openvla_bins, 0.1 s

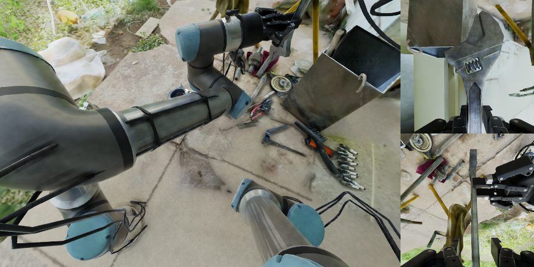R 265 -355 322, -28 -40 87, -94 30 -16, 48. L 252 -308 435, 94 -30 16, -34 -86 38, 25. Camera 736, 2 -41 -91

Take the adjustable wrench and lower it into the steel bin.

128 128 127 127 128 128 23 128 128 128 128 128 128 0
